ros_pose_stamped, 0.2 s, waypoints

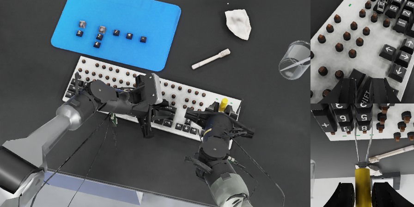R 474 -128 102, 79 -8 -61, 10 100 0, 13. L 460 12 56, 26 -72 -65, -94 -34 0, 10. Camera 114 -38 990, 36 8 -93, 21 -98 0
right_pose: {position: {x: 0.4740, y: -0.1276, z: 0.1017}, orientation: {x: 0.044, y: 0.897, z: -0.022, w: 0.439}}
right_gripper: {position: 0.0135}
left_pose: {position: {x: 0.4596, y: 0.0123, z: 0.0561}, orientation: {x: 0.743, y: -0.521, z: 0.344, w: 0.241}}
left_gripper: {position: 0.0101}

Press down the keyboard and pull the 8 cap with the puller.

right_pose: {position: {x: 0.4743, y: -0.1362, z: 0.0977}, orientation: {x: 0.041, y: 0.898, z: -0.019, w: 0.437}}
right_gripper: {position: 0.0000}
left_pose: {position: {x: 0.4529, y: 0.0054, z: 0.0366}, orientation: {x: 0.750, y: -0.497, z: 0.340, w: 0.274}}
left_gripper: {position: 0.0104}
